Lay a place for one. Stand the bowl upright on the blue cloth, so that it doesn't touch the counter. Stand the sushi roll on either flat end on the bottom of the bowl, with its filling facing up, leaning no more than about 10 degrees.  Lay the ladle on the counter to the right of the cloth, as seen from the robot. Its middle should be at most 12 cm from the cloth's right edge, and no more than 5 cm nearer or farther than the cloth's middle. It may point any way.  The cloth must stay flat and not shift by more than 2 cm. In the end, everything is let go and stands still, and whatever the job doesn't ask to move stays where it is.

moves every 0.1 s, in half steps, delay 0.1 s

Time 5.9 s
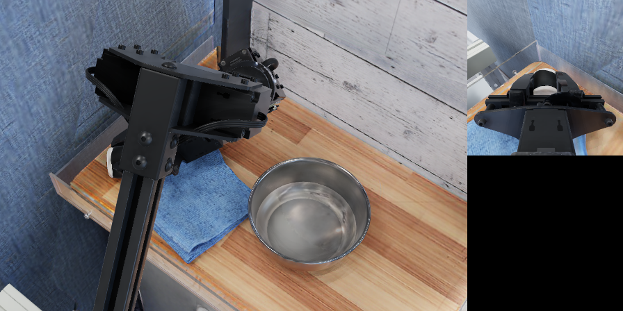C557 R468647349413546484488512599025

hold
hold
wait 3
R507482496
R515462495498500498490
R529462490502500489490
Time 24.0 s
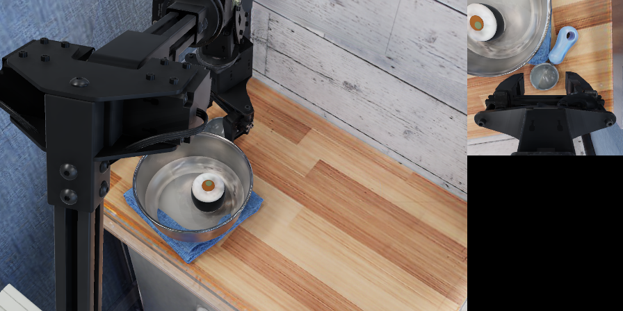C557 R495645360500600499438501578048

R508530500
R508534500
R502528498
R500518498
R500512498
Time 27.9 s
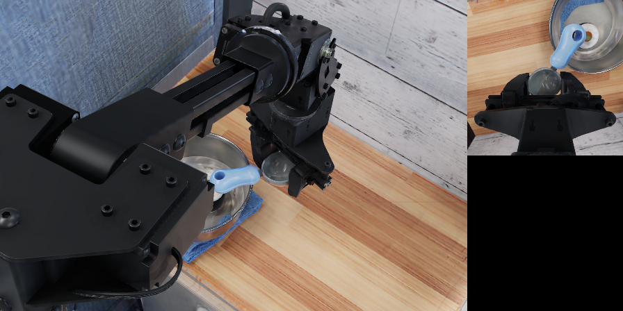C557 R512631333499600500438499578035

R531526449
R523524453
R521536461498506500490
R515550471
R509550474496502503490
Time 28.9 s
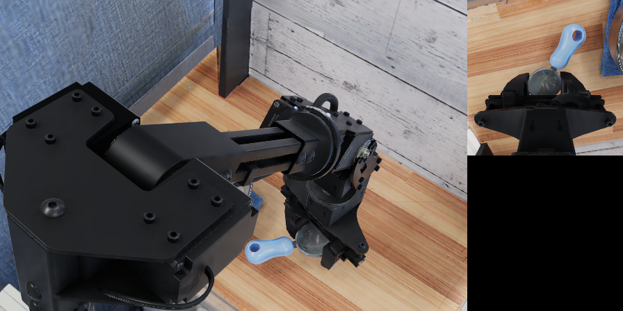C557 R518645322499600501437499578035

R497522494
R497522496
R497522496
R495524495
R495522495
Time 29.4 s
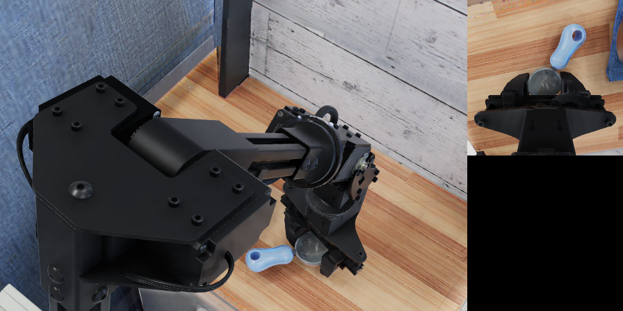C557 R518649322499600501437499578035

R495516495498502500514
R497512494498502500513
R495508497498500500511
R497508496
R497508496
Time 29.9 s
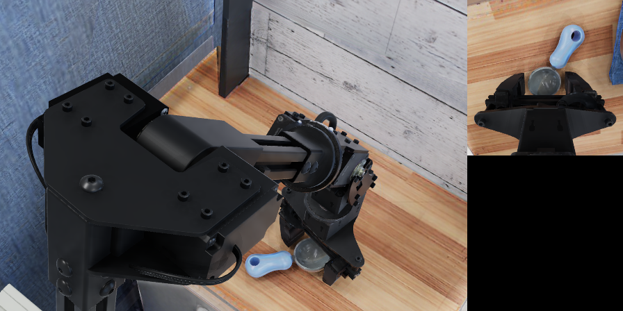C557 R518650322499600501438499578047

R495508497
R496506499
hold
hold
hold
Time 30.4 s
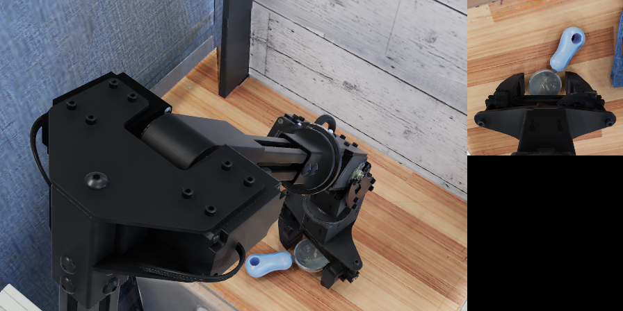C557 R518651322499600500438499579047

hold
R505468503502500500500
R508434509506500497500
R500410498
R490396490506498497500
R482410481504498497500
R477428474500500500500
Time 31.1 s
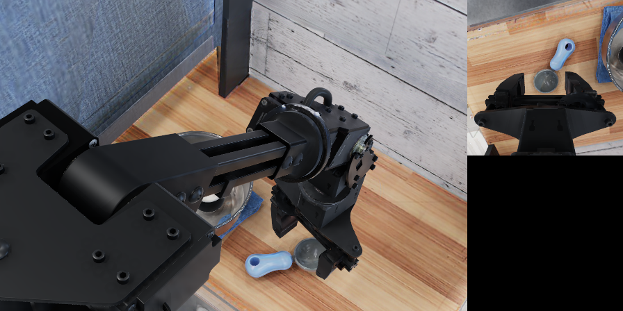C557 R514635318497600499438499578047

R484458481
R497480494
R502492500
R502494500
R500494498
R500494498
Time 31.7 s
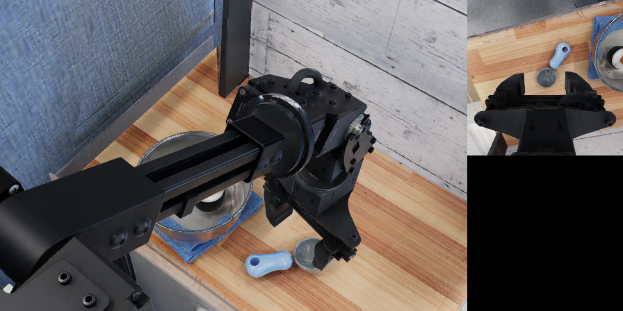C557 R513630317498600500438499578047

R502496500
hold
hold
hold
hold
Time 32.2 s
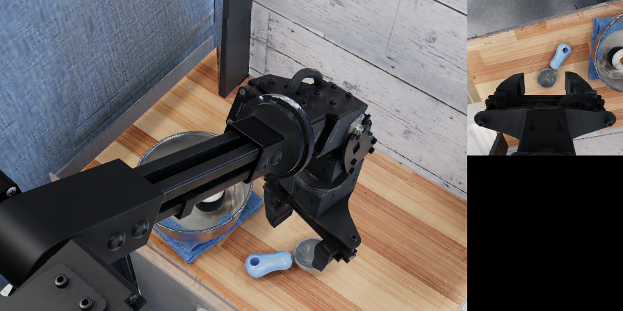C557 R513629317498600499438499579047

hold
hold
hold
hold
hold
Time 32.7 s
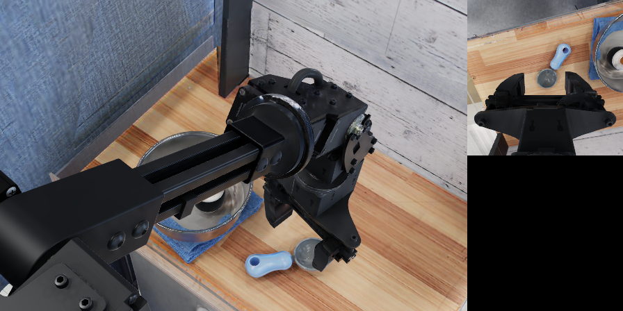C557 R513629317498600499438499579047

hold
hold
hold
hold
hold
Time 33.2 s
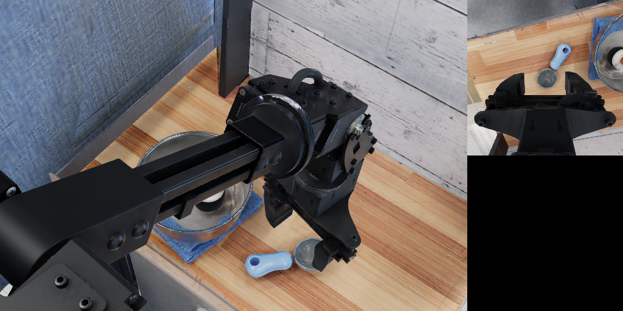C557 R513629317498600499438499579047

done
